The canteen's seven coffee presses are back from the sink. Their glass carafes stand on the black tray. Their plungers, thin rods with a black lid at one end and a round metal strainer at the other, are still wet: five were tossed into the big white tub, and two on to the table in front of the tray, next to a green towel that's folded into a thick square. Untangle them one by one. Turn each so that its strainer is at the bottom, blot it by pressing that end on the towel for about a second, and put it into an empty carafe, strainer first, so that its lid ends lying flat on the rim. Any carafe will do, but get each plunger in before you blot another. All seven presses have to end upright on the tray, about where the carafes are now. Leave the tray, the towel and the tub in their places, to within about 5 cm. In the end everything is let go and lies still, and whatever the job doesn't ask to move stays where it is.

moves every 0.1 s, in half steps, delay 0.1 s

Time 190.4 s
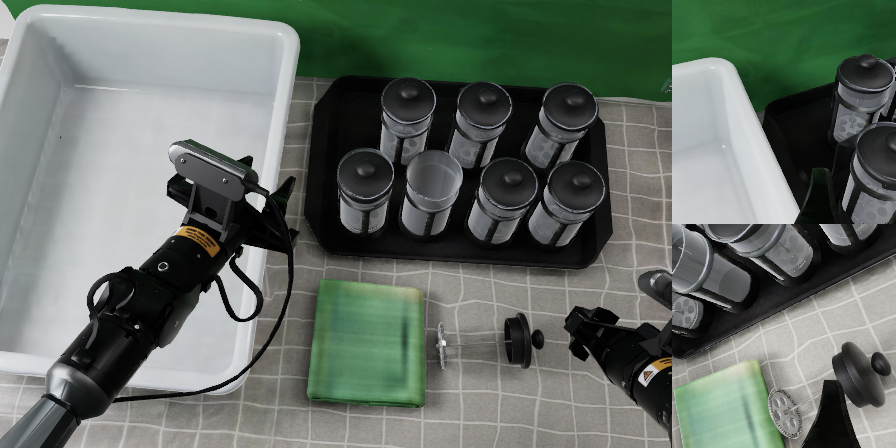C565 R570702312488578562582543462047 L481685350542542581588501453046

R499534506480522522500 L433486439490490505500
R500534506480522522500 L435490437490490505500
R500532504480522522500 L434494435490490503500
R500532504480524522500 L434498433490490505500
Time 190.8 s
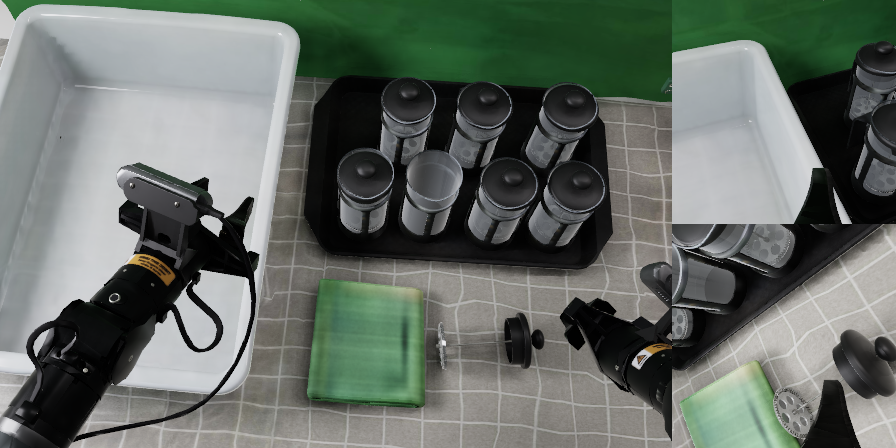C565 R570707314486582555572547448047 L471680341537544582591501458046

R498532502480524522500 L436502429490490505500
R500532502480524522500 L440504429490490505500
R500534502480524522500 L442508427490490505500
R500534502480524522500 L442512425490490503500
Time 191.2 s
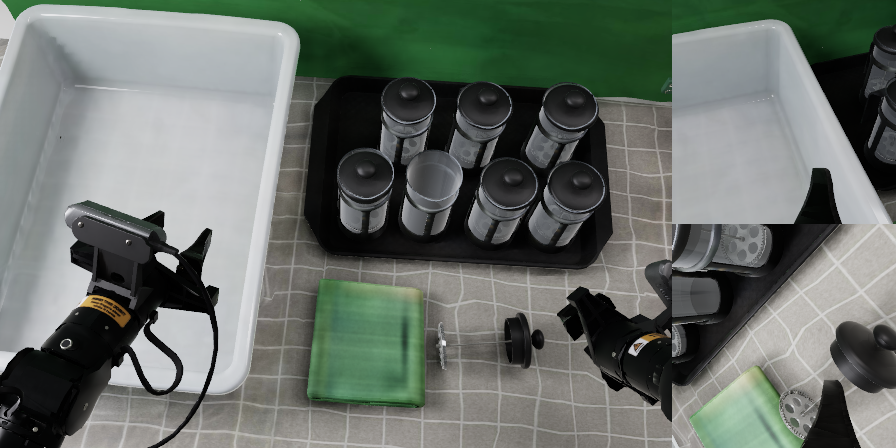C565 R570712315484586549560548436047 L461678331532546583593501464046

R498532502480524520500 L444516424488490503500
R498534502478528522500 L448518426488490503500
R500536500478528522500 L458520433490492503500
R500530498480524520500 L470520448490494503500
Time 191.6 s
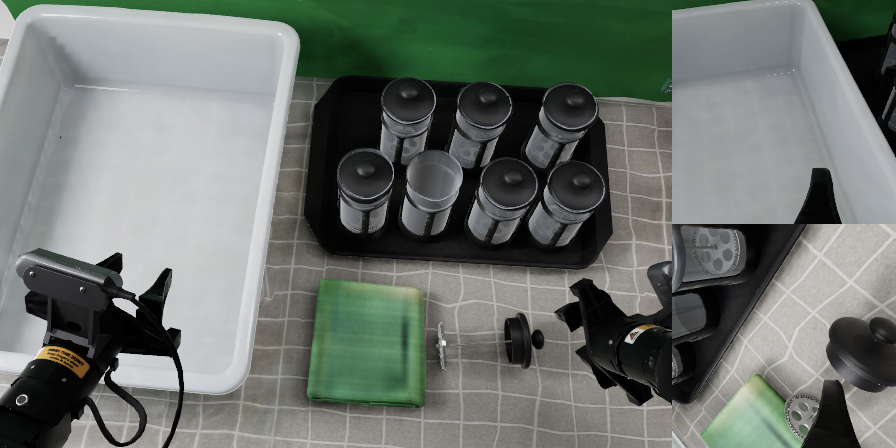C565 R570717316481589542546546424047 L452679319527548584595501469046

R500532498478526522500 L481518469492496503500
R498534498476528522500 L489514485494498502500
R498528498481524518500 L493510491
R498526498481522518500 L497510492
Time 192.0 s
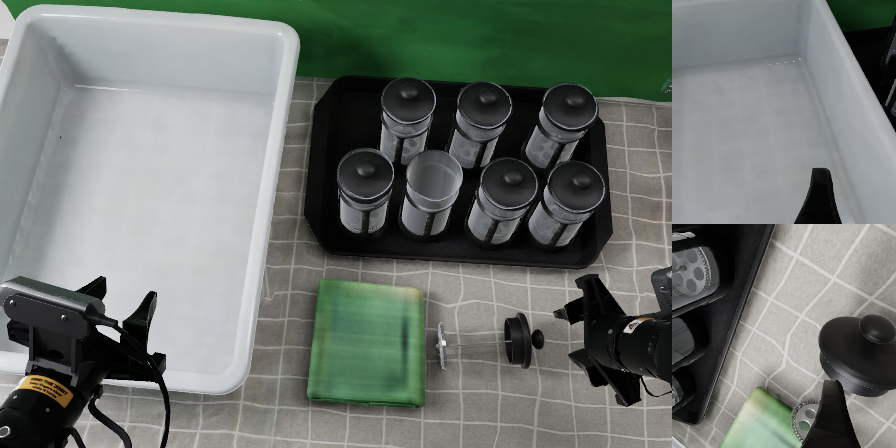C565 R570722316478591536530541414047 L449679315525549584596501471046

R498524498483520515500 L499510492
R498524496483520515500 L497510492
R498522496485520513500 L500508494
R500520496485520513500 L500506496
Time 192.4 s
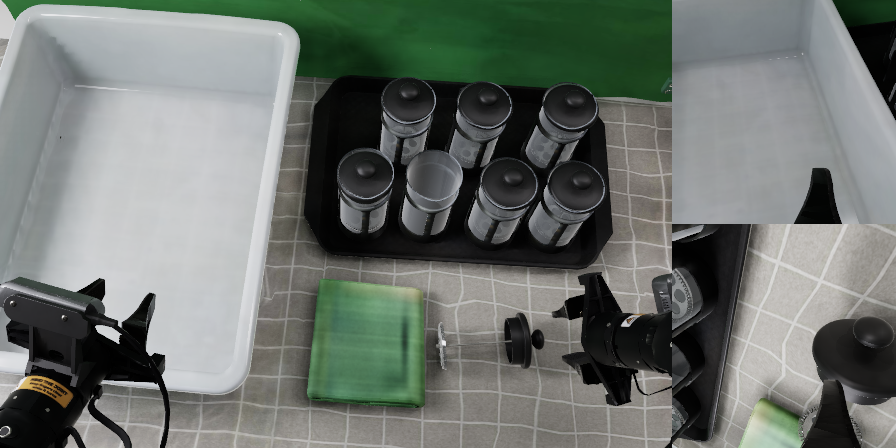C565 R570725317476592532519536409047 L449680315524550583596501472046

R500520496483518513500
R500518496485516513500
R498512494489512511500
R497508492493506507500
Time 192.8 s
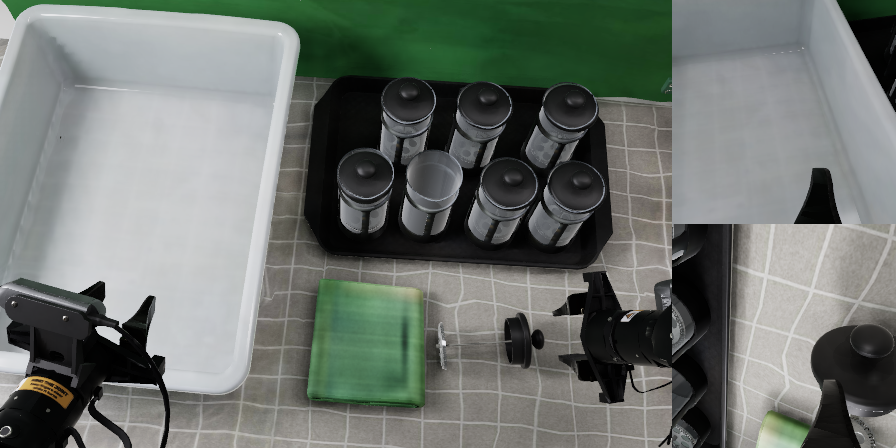C565 R570728317474592529509532406047 L449681314524551583596501472046

R497506492494504504500
R497506492494502504500
R497504492494502504500
R497504492496502504500
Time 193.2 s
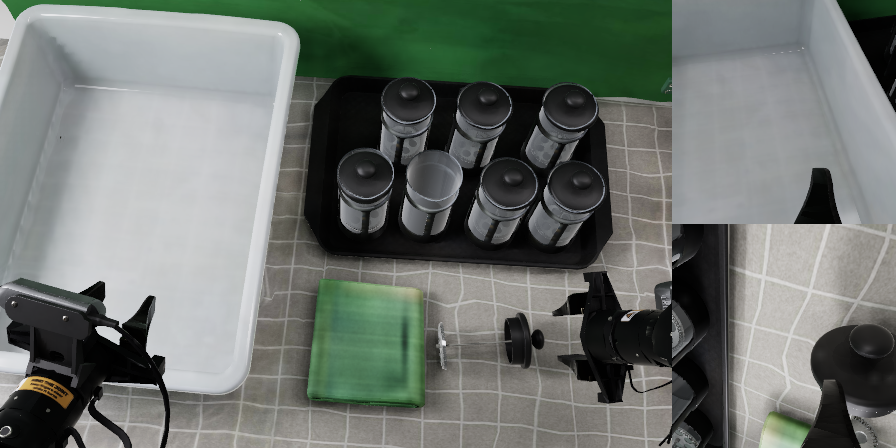C565 R570728317473592528507531405047 L449681314524551583596501472046

R498504494
R500502496
R500504496
R500504496
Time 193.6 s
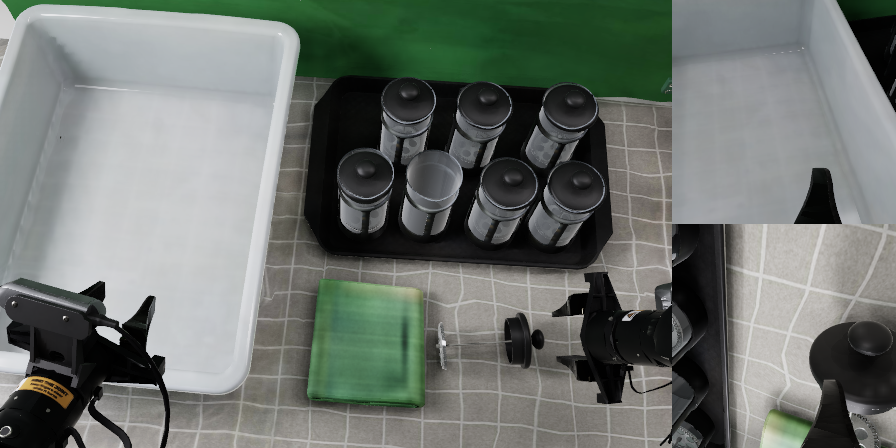C565 R570728317472592528505531405047 L449681314524551583596501472046

R500504496
R500504496
hold
hold
hold
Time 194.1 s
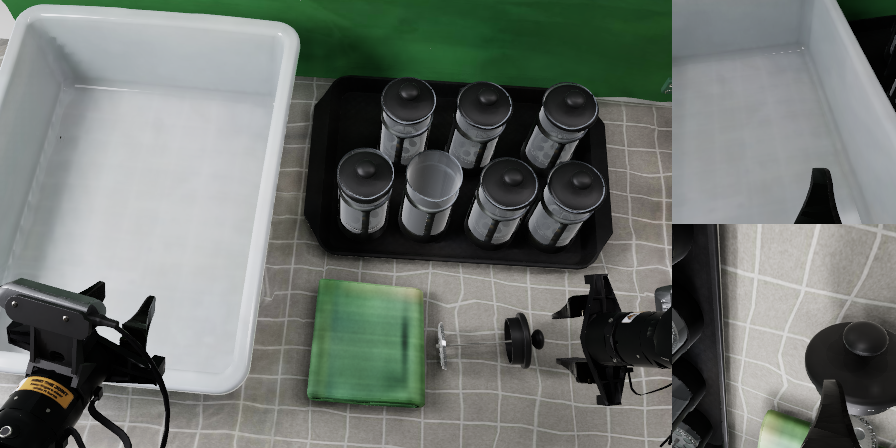C565 R570728316472592527505530405047 L449681314524551583596501472046

hold
R495516506492500499500
R489532513486500499500
R484548519480502500500
R480556524480500498500
R482550522486500497500
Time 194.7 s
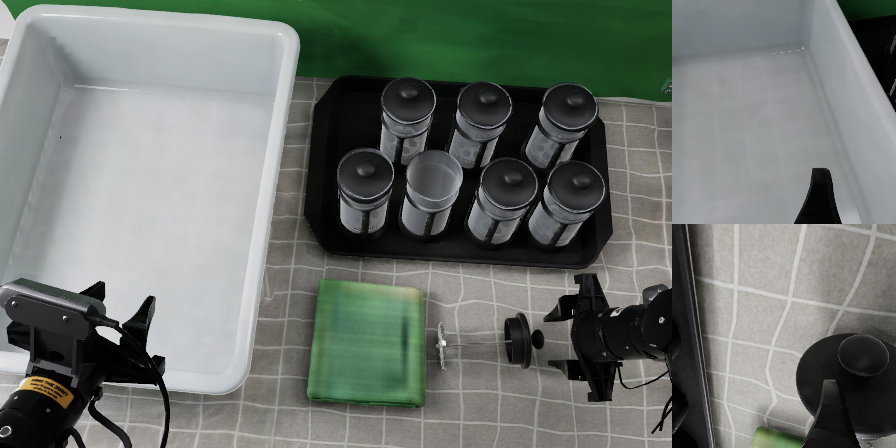C565 R568735317471594519504521402047 L449681314524551583596501472046

R486542519492500497500
R490530519
R494522519
R496514518
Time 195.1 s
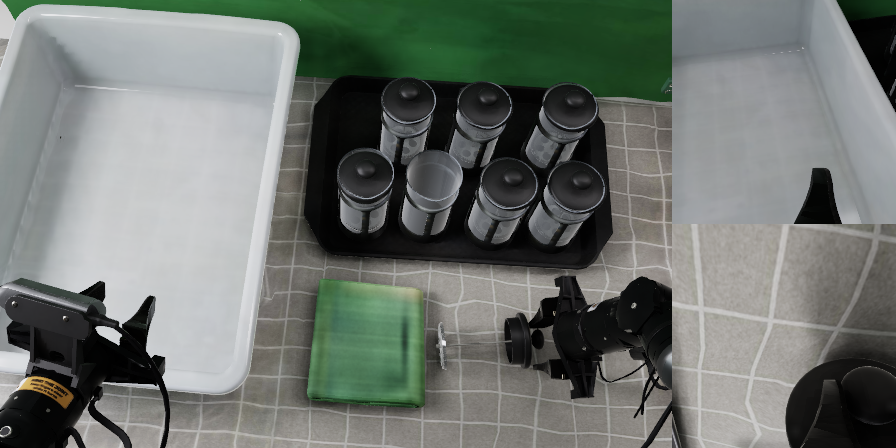C565 R566743318471595511504513401047 L449681314524551583596501472046

R495512514
R495506510
R495502508
R495500506
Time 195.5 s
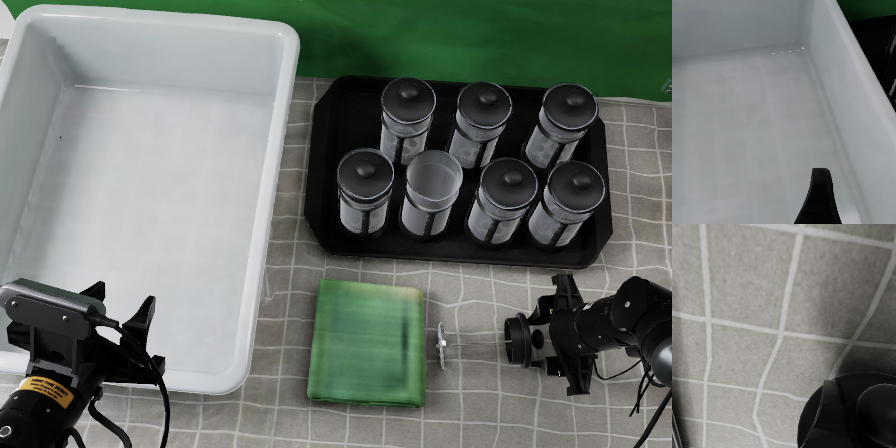C565 R566745320472595512504514401047 L449681314524551583596501472046

R494500504
R496500504
R497500506
R496500504500500500460
R498500502500500500460
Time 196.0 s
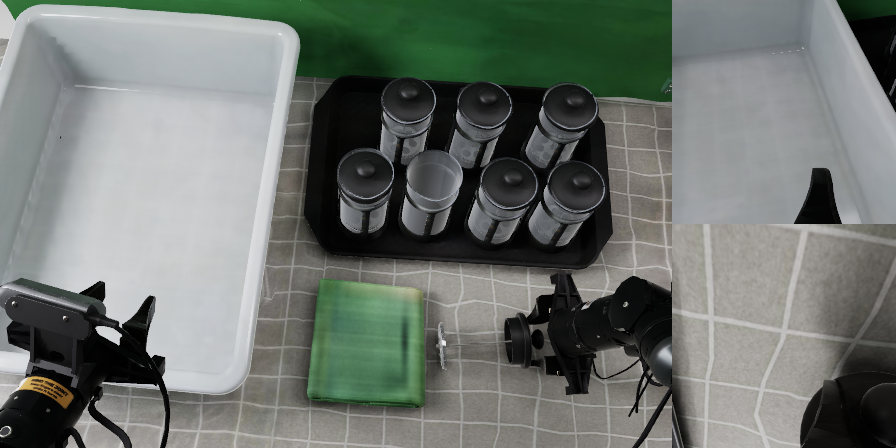C565 R565745320473595513505514401040 L449681314524551583596501472046

R498498502500500500467
R500498502500500500475
R498498502500500500475
R500498502500500500475
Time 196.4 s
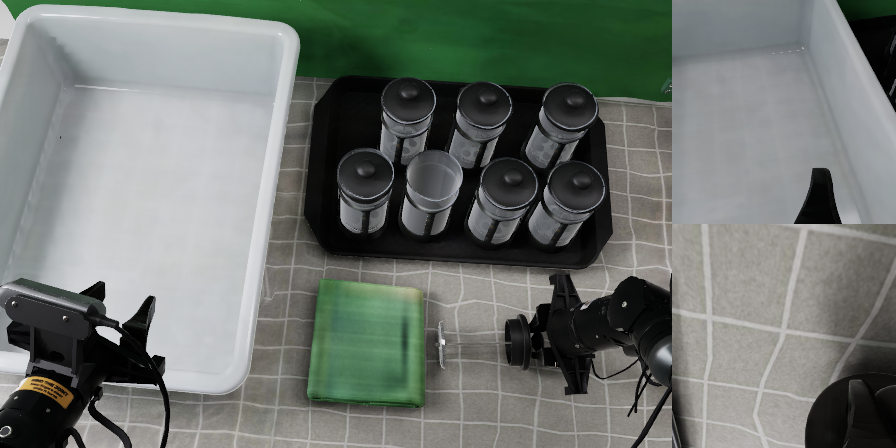C565 R565745320473595512505514401026 L449681314524551583596501472046

R498484504
R500472504
R500452504
R502438500
R502418498
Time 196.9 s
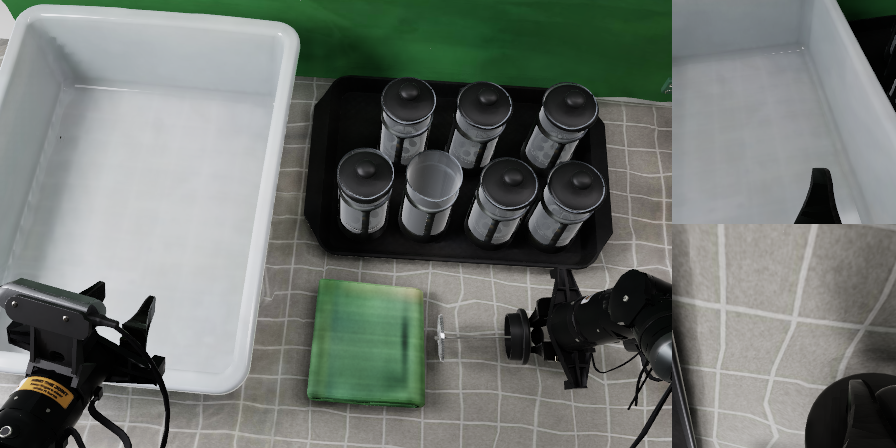C565 R565742321472595512504514401026 L449681314524551583596501472046

R504408496
R505412492
R505422490
R505448492
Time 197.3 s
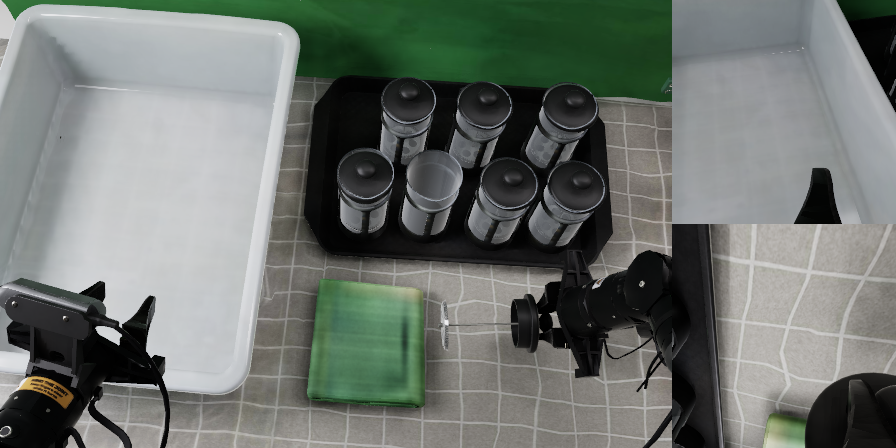C565 R564729321472595513504514401026 L449681314524551583596501472046

R505470494
R506486496
R506490496
R506490498
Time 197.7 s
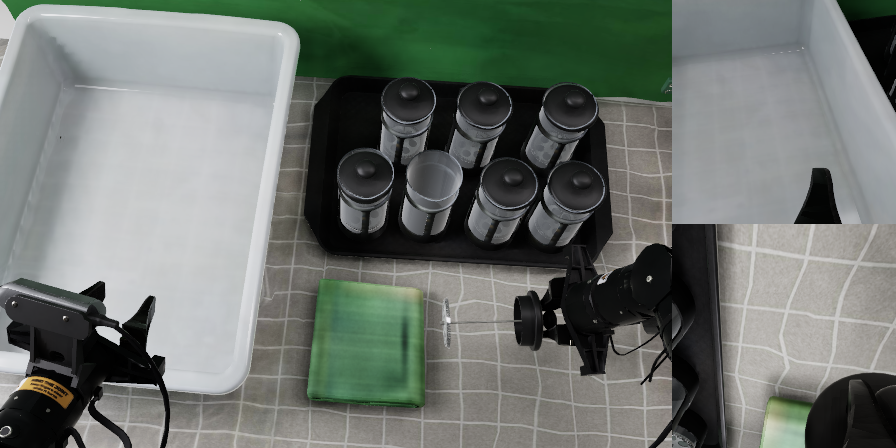C565 R564725321472595512505514401026 L449681314524551583596501472046

R506490498
R504494500
R504496500
hold
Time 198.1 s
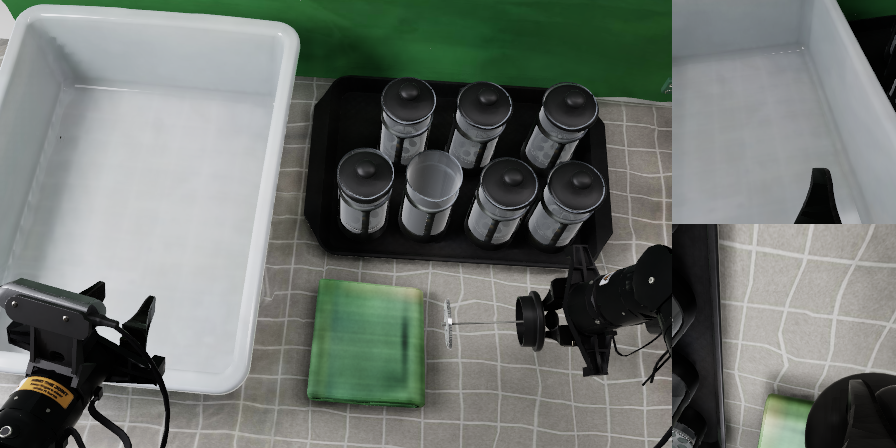C565 R565724320472595512505514401026 L449681314524551583596501472046

hold
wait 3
R494500504506492498490
R489500511511486493490
R482498520521474490490
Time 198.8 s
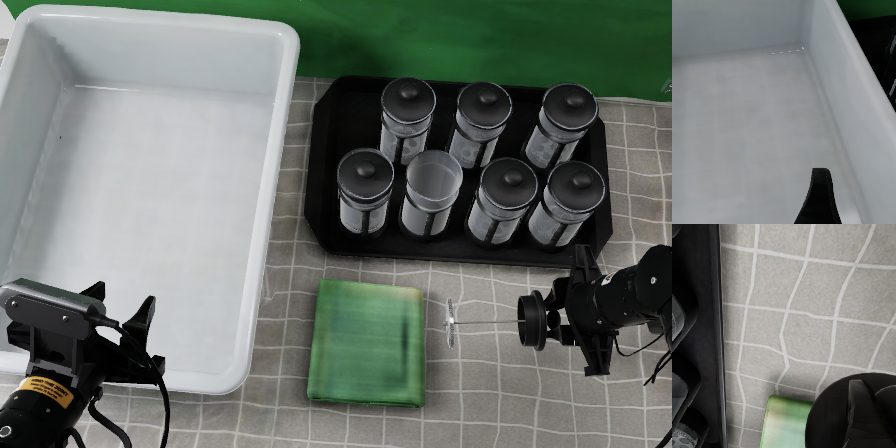C565 R565724320473595513505515401026 L449681314524551583596501472046

R476498524527466486490
R472498526531460485490
R470498525531458483490
R470498525531458483490
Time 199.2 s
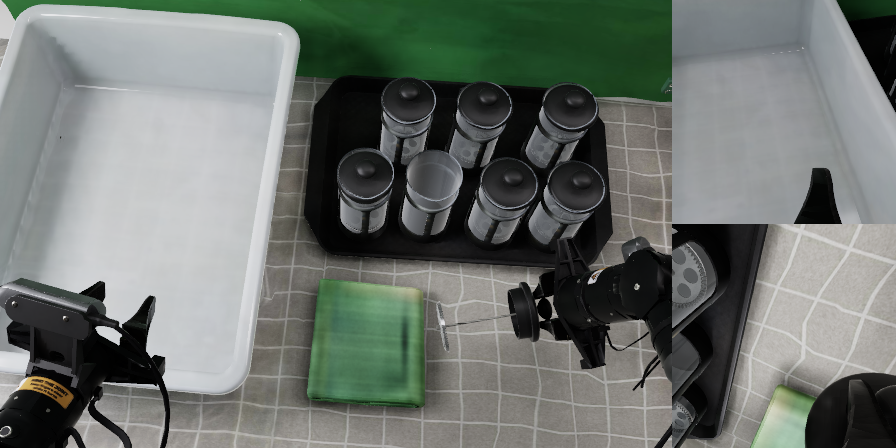C565 R562722324476595522523527406026 L449681314524551583596501472046

R468496525531458483490
R468494523531458483490
R466492523533460483490
R464490521533460483490
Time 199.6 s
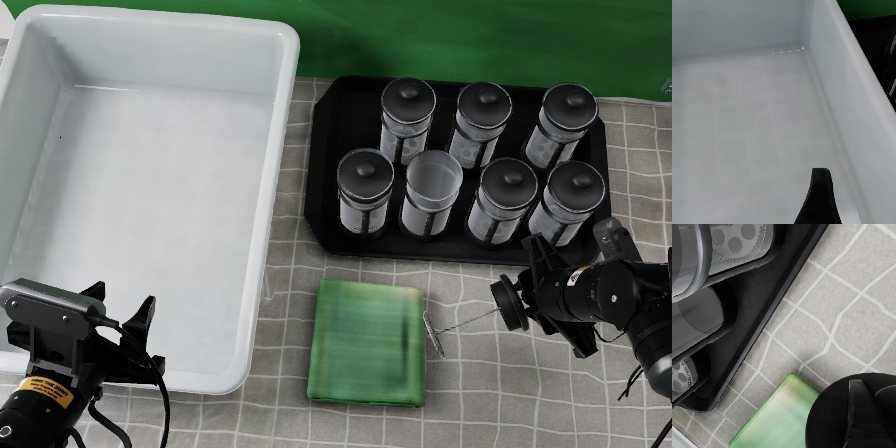C565 R557721328478592532545538419026 L449681314524551583596501472046

R464488521533460483490
R462486521533458481490
R460484521533458481490
R457482520533460481490
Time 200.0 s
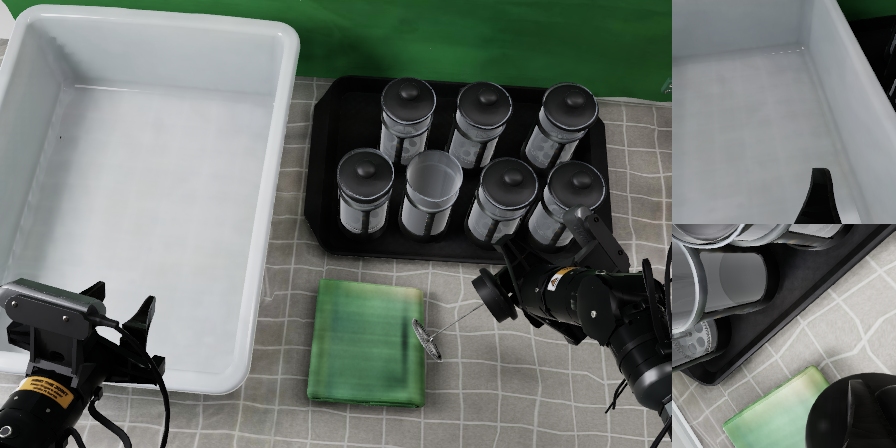C565 R552718331478588542564546438026 L449681314524551583596501472046

R457480518535460481490
R455478516535460483490
R455478514535460483490
R453476512537460481490
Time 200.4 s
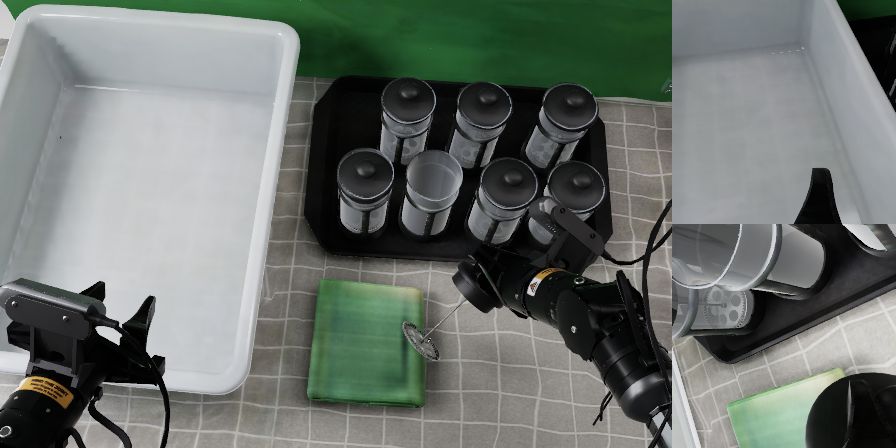C565 R546715334476582551579548461026 L449681314524551583596501472046

R451474510537462481490
R451470508537462481490
R448468506537462483490
R448466504539462483490
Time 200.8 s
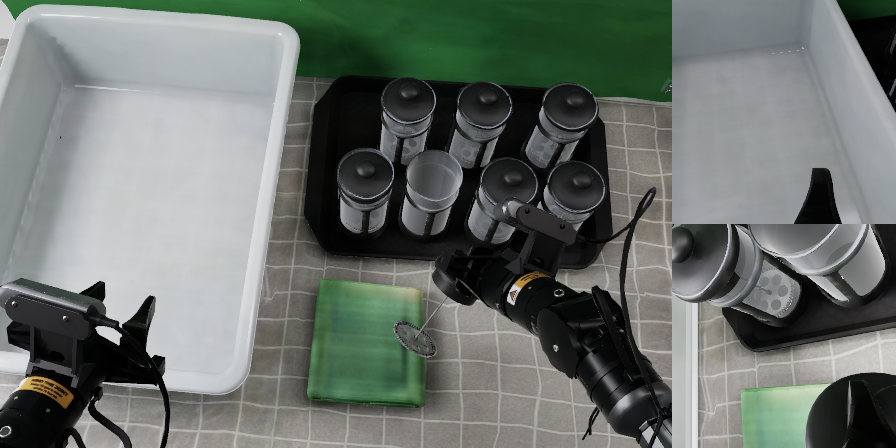C565 R539711335472575560589544486026 L449681314524551583596501472046

R446466502539462483490
R446468500539464483490
R446470498541464483490
R444480497541464483490
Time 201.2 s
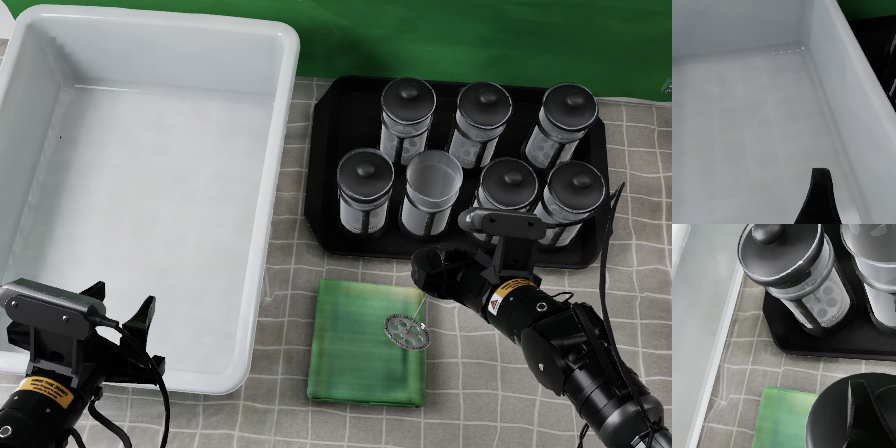C565 R531706336466566567592536512026 L449681314524551583596501472046

R443488493541464483490
R443494491543466482490
R443500487543466484490
R442502483543466484490
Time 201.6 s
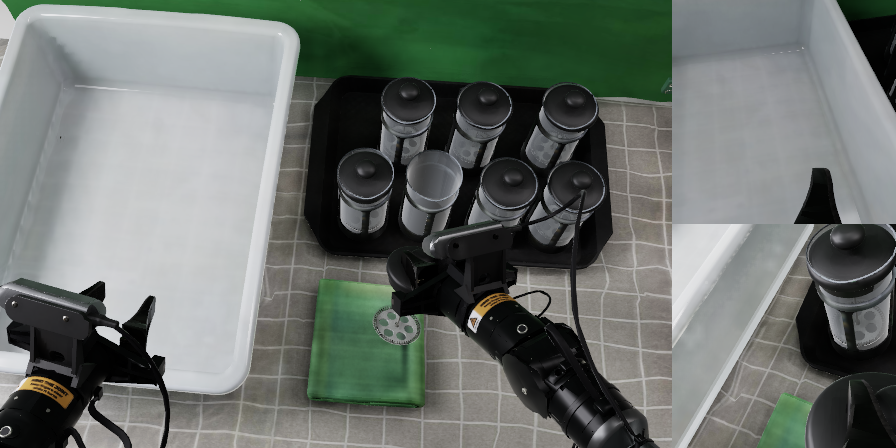C565 R523705334458556572591523535026 L449681314524551583596501472046

R440506479543466484490
R440516473543466484490
R441526471543468486490
R456540476531476491490
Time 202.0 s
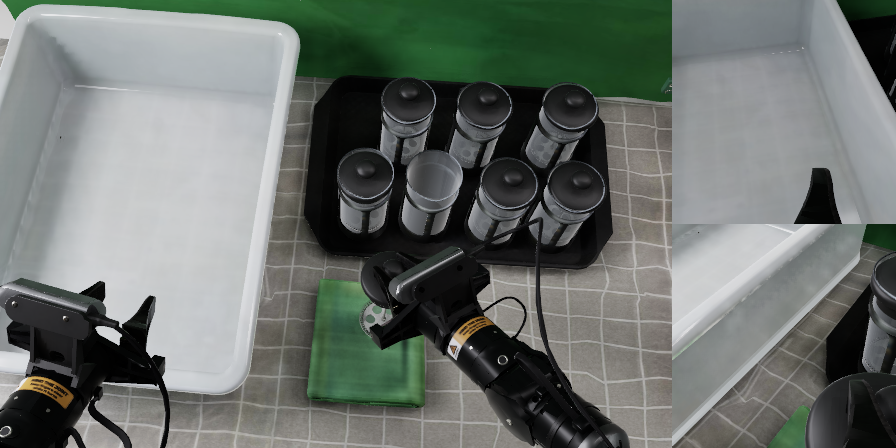C565 R515706331449544574584506554026 L449681314524551583596501472046

R470548482522484496490
R485558487510492495490
R493566489501494494490
R497562488495496492490
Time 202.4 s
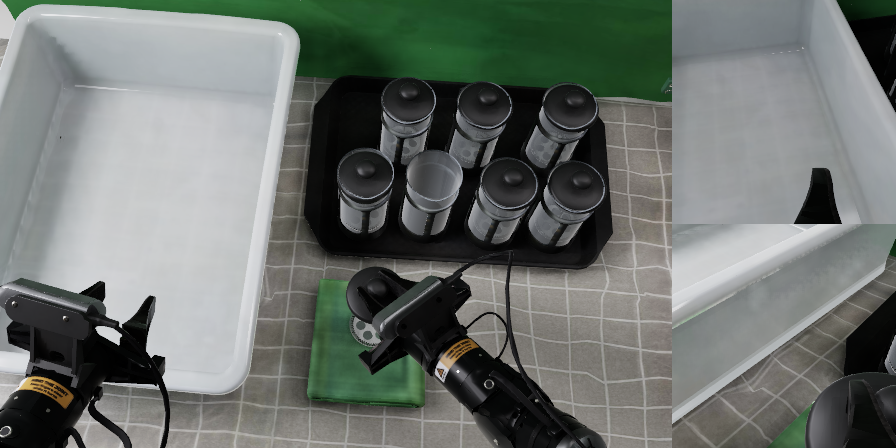C565 R511713329445538574579497561026 L449681314524551583596501472046

R499560488491498491490
R503564484489498489490
R505568484487498489490
R504570482485498487490
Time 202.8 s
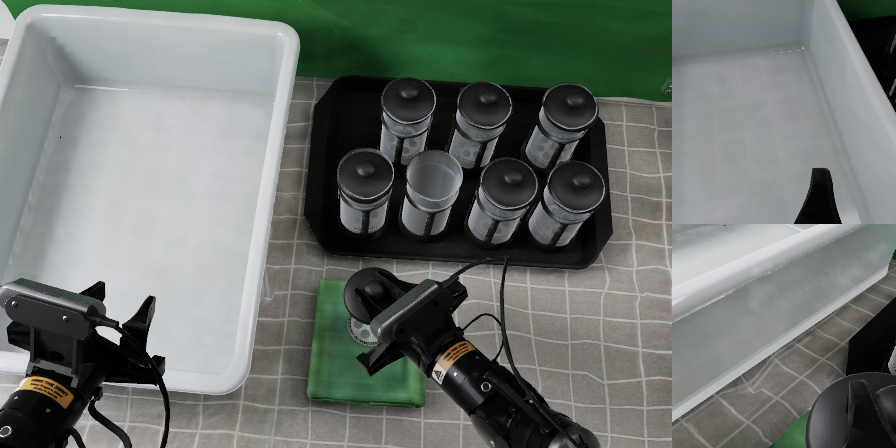C565 R511714329444536574579496561026 L449681314524551583596501472046

R506574481485498487490
R506570481485498487490
R506566481485498487490
R506564481485498487490
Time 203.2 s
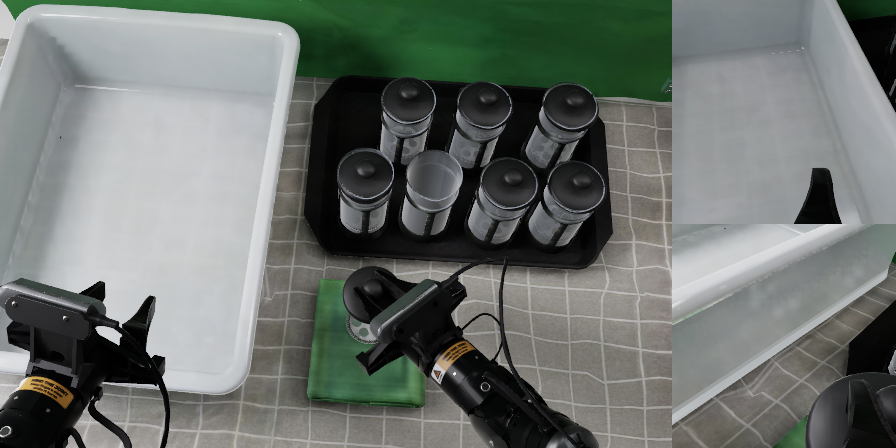C565 R510714329444535575579496561026 L449681314524551583596501472046

R506560481487498489490
R503544484489498491490
R501528488494498495490
R499506490496498496490
R497482492500498500490
R497460492
R495438492
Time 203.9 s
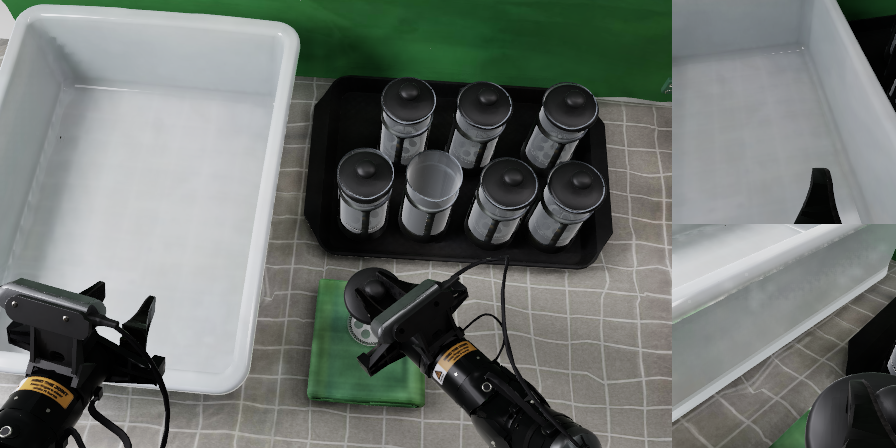C565 R511713329444537574579496561026 L449681314524551583596501472046

R494446497
R492466497
R492486497
R492492497
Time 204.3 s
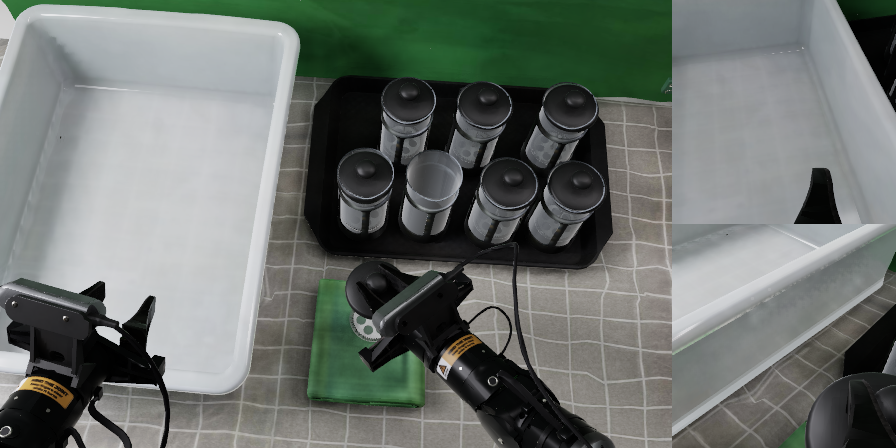C565 R511707328444538574579496562026 L449681314524551583596501472046

R492490499
R492488499
R494490499
R496490500
R496492500
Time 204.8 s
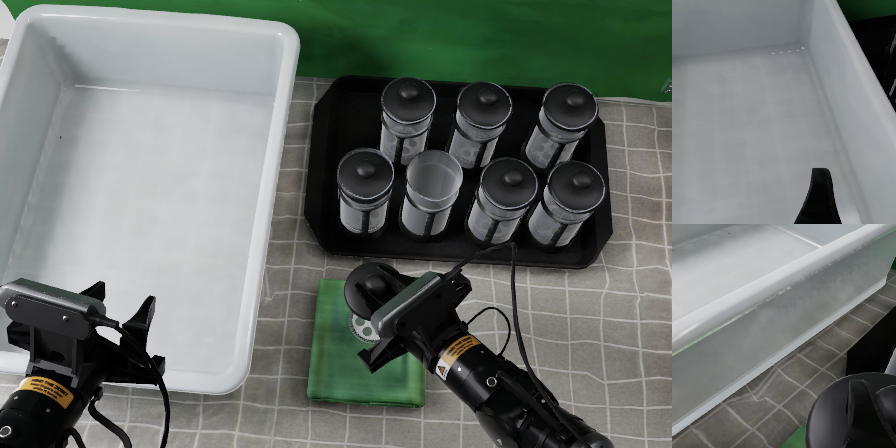C565 R510707328444538574578496562026 L449681314524551583596501472046

R498494500
R498496500
hold
hold
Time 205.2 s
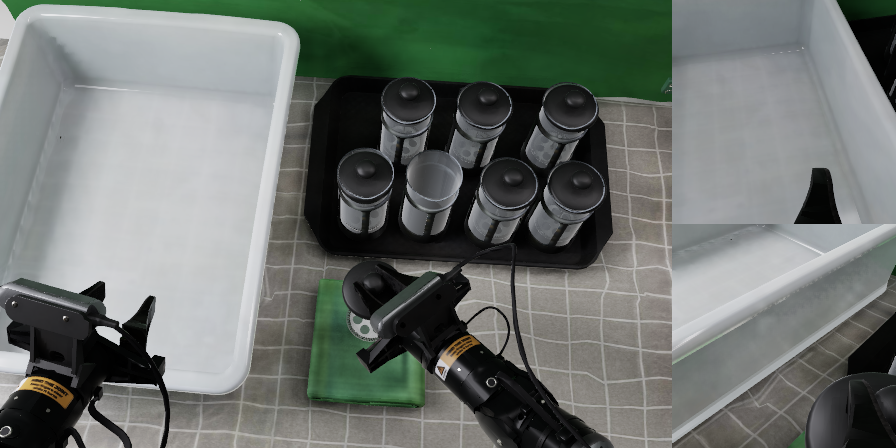C565 R510706328443536574578496562026 L449681314524551583596501472046

hold
R502480520500504500490
R505458542500508500490
R511430565500512498490
R523418578498516496490
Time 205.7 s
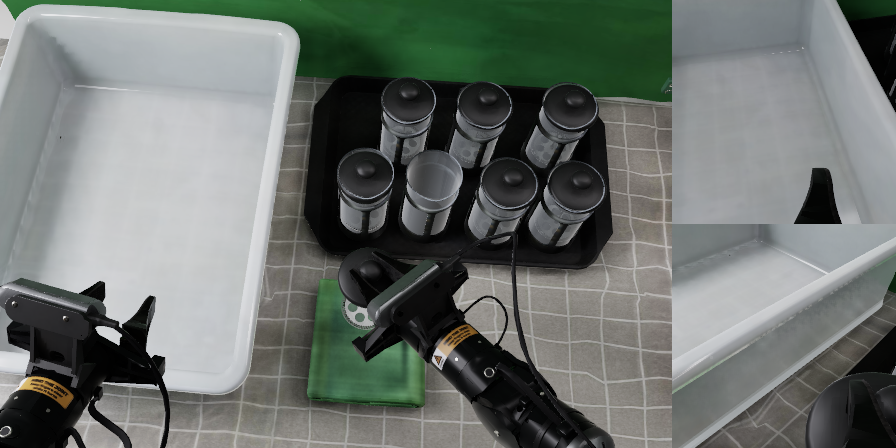C565 R509700331443534575579496561026 L449681314524551583596501472046

R533412584496518496490
R539414581494518495490
R546442576492518495490
R552466572492518495490
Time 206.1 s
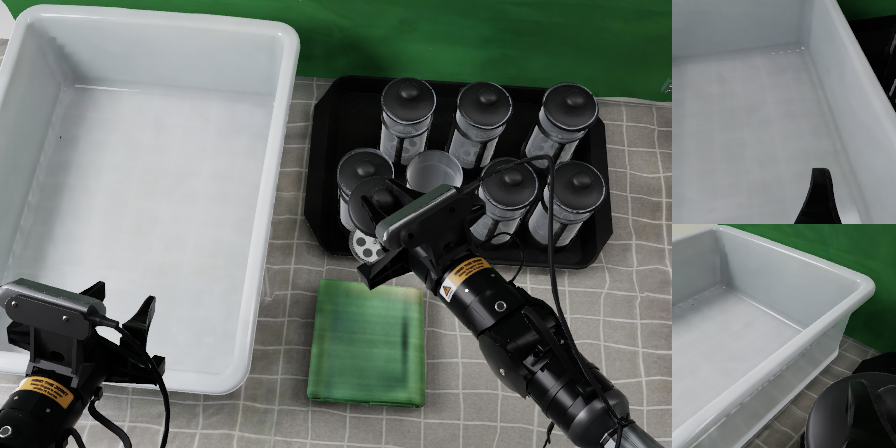C565 R513681345450531581584496554026 L449681314524551583596501472046

R554486570492518495490
R554510572492518495490
R554528568492518495490
R549538562494516497490
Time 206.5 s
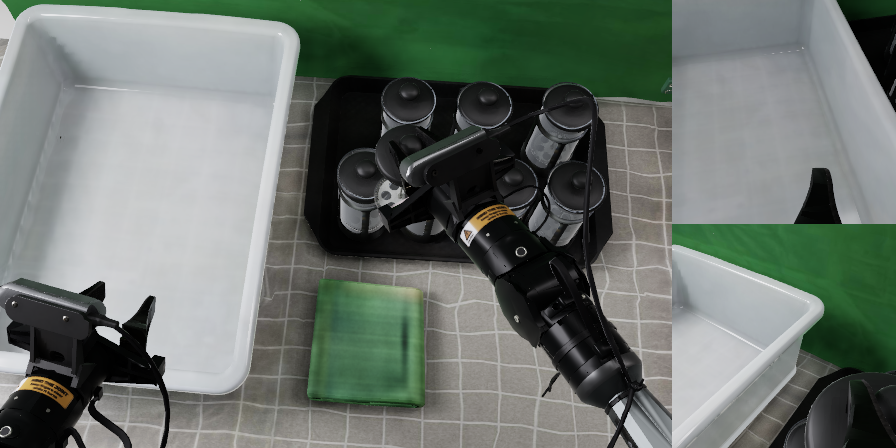C565 R520675356458532585589496545026 L449681314524551583596501472046

R542538553494514497490
R531530538496510496490
R527522532498508498490
R524520528498506498490
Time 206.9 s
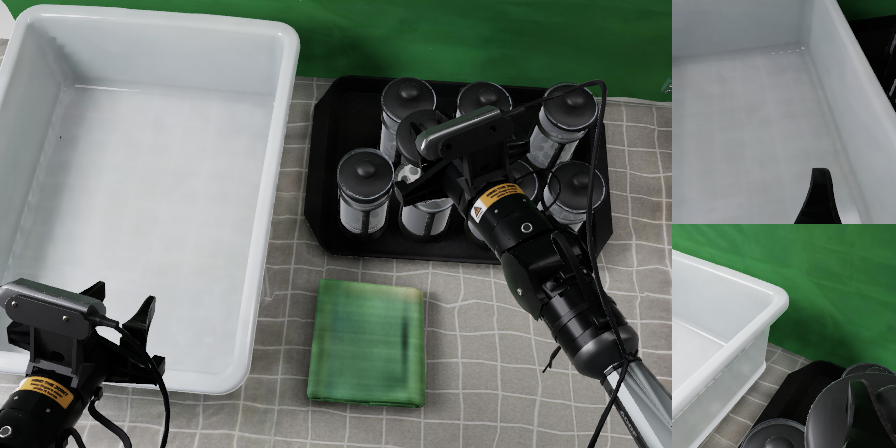C565 R526679363464534587592496540026 L449681314524551583596501472046

R524520526498506498490
R522520524498506498490
R520520522498506498490
R520520520
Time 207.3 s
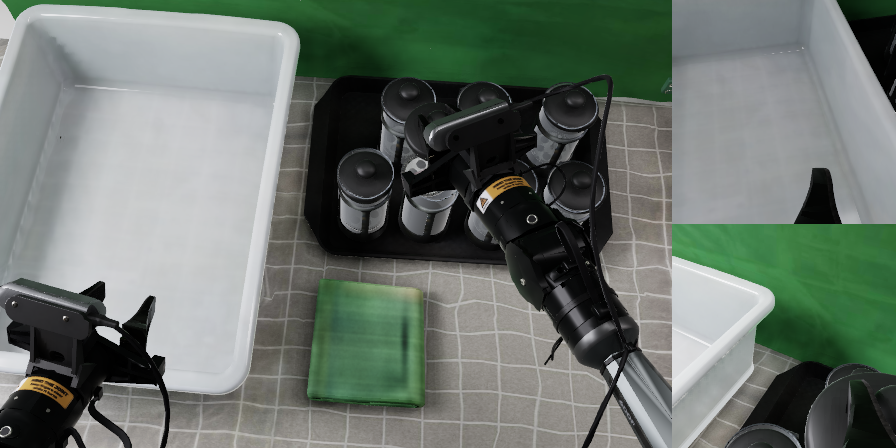C565 R528680366466534588593496537026 L449681314524551583596501472046

R520520520498506498490
R520518520
R515516515
R513514511
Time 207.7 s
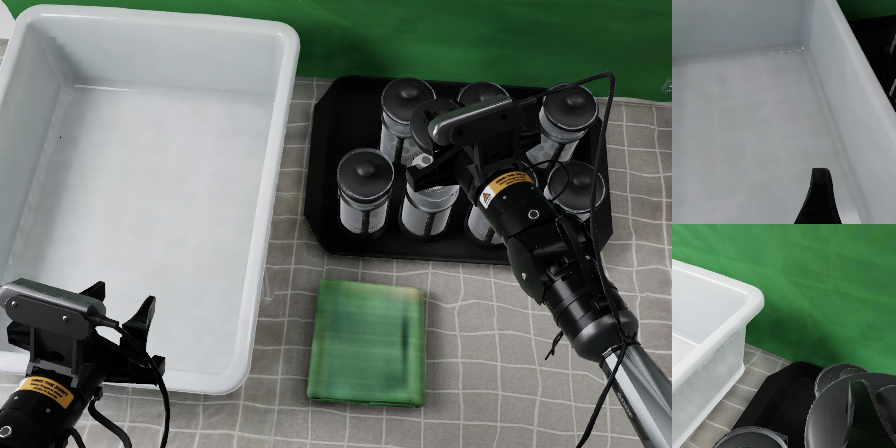C565 R530681368468534588593496536026 L449681314524551583596501472046

R511512509
R509512509
R509514507
R509514507
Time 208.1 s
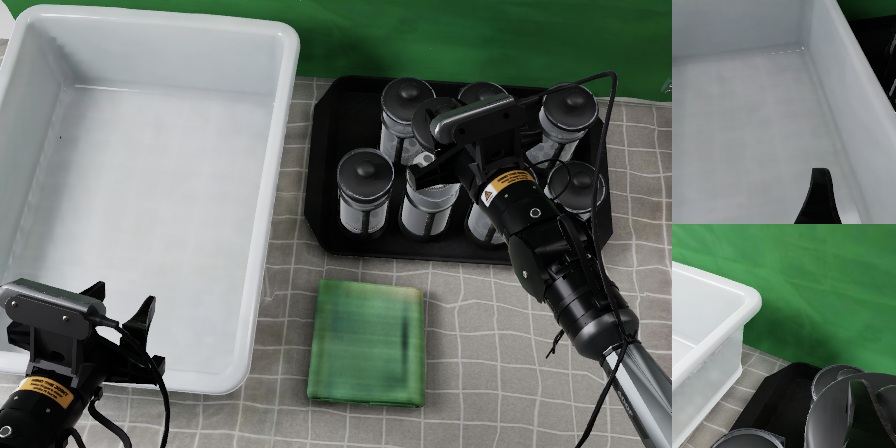C565 R531681368468534588593496535026 L449681314524551583596501472046

R506512505
R504508504
R502504502
hold
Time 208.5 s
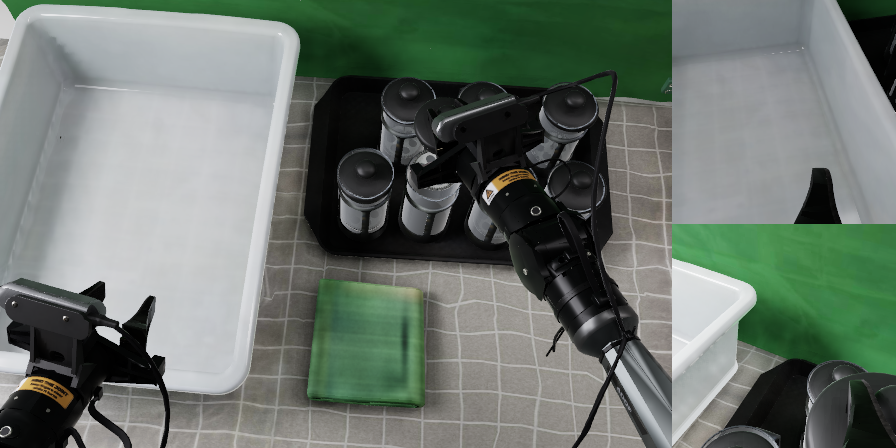C565 R531683369469535588594496535026 L449681314524551583596501472046

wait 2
R502506500
R502512500
R502516500
R502524500
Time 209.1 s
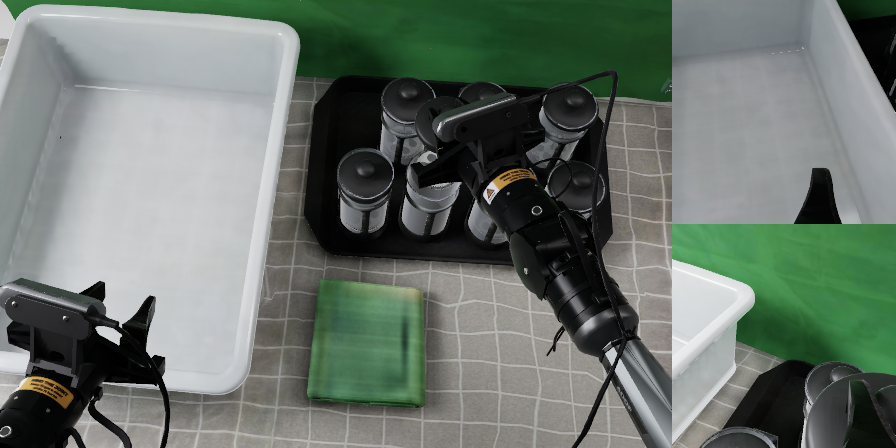C565 R532683369469535589594496535026 L449681314524551583596501472046

R502528500
R502526498
R502526498
R500526498
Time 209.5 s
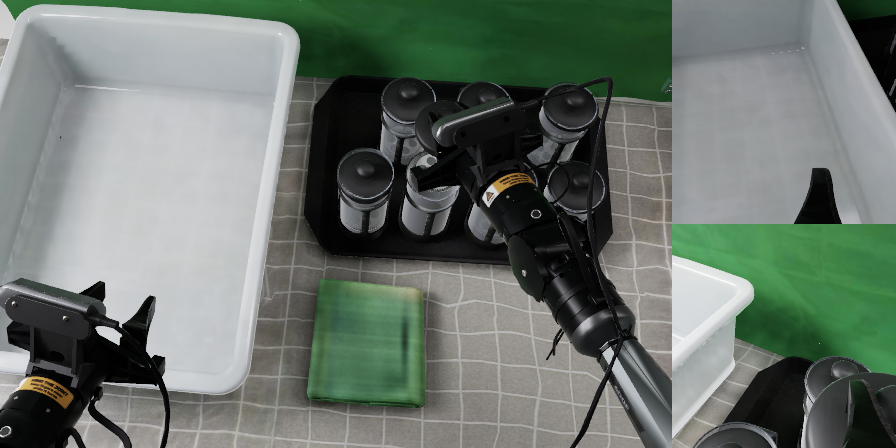C565 R532685369469535589594495535026 L449681314524551583596501472046

R500524498
R500524498
R500526498
R500524498
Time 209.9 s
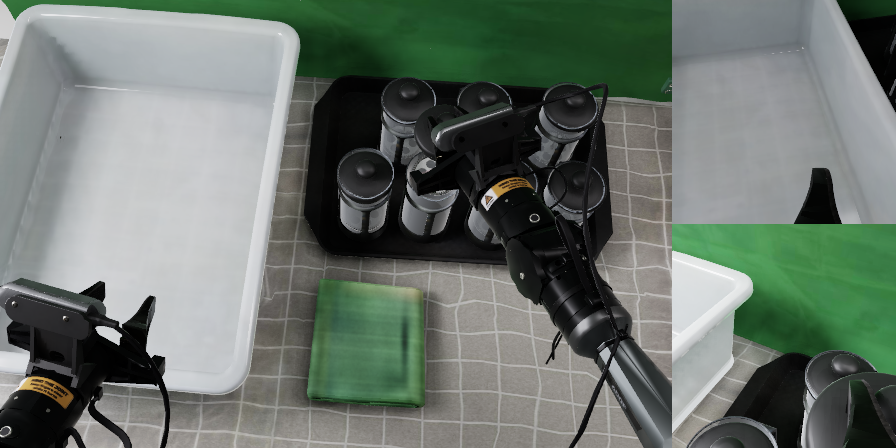C565 R532688369469534589594495535026 L449681314524551583596501472046

R500526498
R500526496
R500524496
R498526496
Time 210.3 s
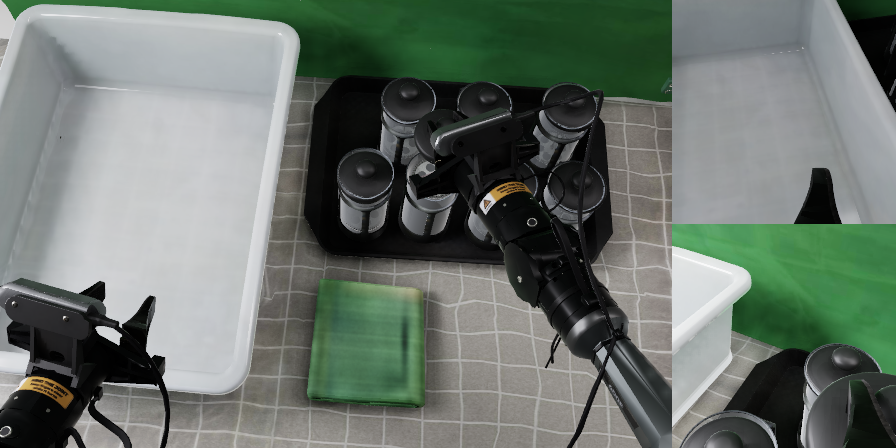C565 R532690369469534589594496534026 L449681314524551583596501472046

R498526496
R500524496496500500490
R500526496
R500526496
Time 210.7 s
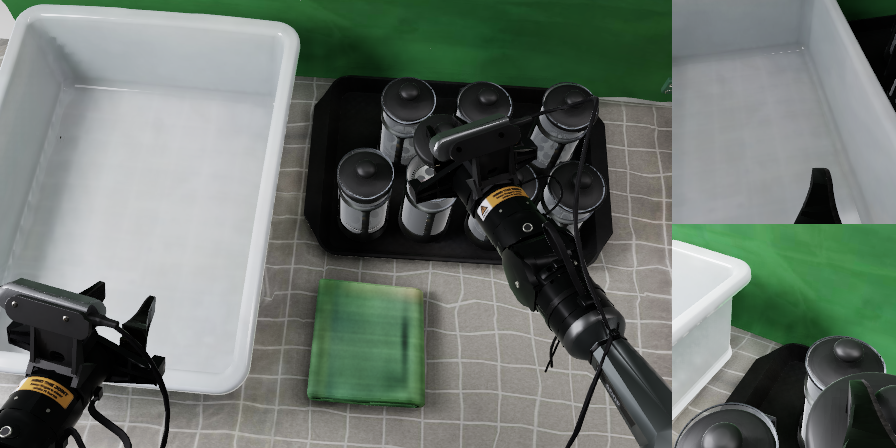C565 R532692369469535589594496534026 L449681314524551583596501472046

R500526496
R498526496
R498526496
R498524494496498498490
